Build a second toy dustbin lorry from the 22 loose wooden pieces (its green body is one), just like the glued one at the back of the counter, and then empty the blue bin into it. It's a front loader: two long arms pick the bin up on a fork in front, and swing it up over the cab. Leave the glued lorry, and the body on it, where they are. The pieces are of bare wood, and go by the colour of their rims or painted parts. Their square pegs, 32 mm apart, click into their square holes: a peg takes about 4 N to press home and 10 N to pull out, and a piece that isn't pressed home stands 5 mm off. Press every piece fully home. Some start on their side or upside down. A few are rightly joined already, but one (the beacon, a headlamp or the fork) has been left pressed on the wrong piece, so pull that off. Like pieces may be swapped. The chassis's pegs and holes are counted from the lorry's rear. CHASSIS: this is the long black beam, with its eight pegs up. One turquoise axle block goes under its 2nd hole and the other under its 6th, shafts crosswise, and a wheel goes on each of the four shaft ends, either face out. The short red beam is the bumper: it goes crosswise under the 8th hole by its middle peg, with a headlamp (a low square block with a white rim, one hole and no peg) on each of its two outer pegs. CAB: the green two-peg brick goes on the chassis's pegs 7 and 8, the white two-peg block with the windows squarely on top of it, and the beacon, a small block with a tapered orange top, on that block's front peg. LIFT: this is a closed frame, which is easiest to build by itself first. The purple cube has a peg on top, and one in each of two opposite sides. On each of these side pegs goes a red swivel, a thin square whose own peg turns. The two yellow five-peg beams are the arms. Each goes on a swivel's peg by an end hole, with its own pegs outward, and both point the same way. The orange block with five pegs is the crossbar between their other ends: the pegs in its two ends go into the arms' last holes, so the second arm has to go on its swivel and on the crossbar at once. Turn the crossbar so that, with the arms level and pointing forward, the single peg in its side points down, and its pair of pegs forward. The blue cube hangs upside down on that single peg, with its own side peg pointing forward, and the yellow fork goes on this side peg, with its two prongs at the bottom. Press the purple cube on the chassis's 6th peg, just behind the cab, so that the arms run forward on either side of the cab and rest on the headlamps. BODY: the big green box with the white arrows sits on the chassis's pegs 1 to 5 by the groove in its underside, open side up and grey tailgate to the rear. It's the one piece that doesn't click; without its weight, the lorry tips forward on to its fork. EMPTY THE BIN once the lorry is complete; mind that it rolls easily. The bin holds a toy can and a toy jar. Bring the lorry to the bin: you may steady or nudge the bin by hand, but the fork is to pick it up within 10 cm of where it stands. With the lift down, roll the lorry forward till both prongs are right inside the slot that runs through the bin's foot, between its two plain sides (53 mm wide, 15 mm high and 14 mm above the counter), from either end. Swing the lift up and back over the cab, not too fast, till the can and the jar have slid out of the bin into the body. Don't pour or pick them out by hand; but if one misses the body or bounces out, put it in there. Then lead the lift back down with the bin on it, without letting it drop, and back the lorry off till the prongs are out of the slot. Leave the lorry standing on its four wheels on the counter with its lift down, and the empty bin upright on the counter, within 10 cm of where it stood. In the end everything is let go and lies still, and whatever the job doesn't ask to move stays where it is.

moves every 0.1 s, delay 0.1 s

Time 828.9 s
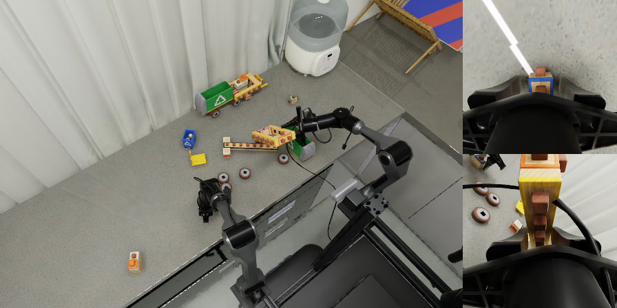C558 R555764445403526498478422558031 L475817382487599499492500600055

hold
L500500500500500500460
L500500500500500500460
L500500500500500500460
L500500500500500500470
L500500500500500500470
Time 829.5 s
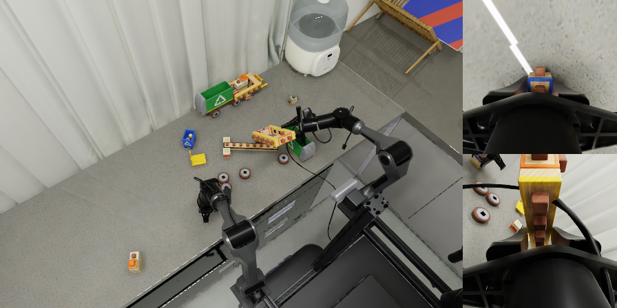C558 R555764445403526498478422558031 L475817382487599499492500600031

L500500500500500500470
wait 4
R500500501507501497490 L500490500
R500500501515501494490 L500481500
R500499502520502492490 L500467501502501501490
R500498502523501492490 L501458500504501502490
R500498503518501494490 L501464500503501501490
